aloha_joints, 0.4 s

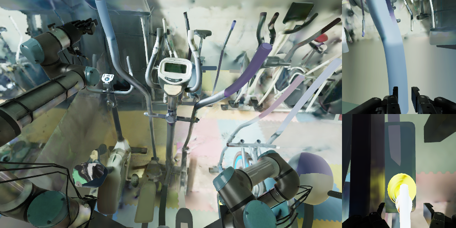R joints 29 24 101 -218 -91 -58, 250 -558 425, 2 -4 -100, 4 100 -4, 65. L joints 80 -82 97 -195 -101 0, 701 338 1600, 93 -37 0, 37 93 1, 25. Camera -96 -59 1912, 64 2 -77, 4 -100 2
[1.389, -1.436, 1.696, -3.398, -1.768, 0.006, 0.29, 0.515, 0.417, 1.768, -3.800, -1.580, -1.012, 0.74]

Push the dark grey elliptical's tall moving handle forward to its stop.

[1.389, -1.436, 1.696, -3.398, -1.768, 0.006, 0.28, 0.515, 0.263, 1.992, -3.870, -1.580, -1.016, 0.85]
